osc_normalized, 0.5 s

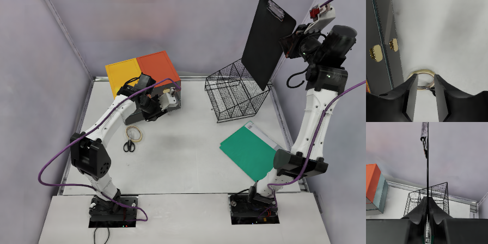R 440 -350 528, 96 27 -7, 27 -96 -3, 2. L 356 128 192, 27 -38 -89, -94 -30 -15, 23. Camera -162 9 970, 53 -1 -85, -2 -100 0

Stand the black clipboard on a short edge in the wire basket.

[0.144, -0.024, -0.155, -0.008, -0.004, -0.003, 1.00, 0.002, -0.001, 0.001, -0.001, -0.003, -0.003, 0.47]
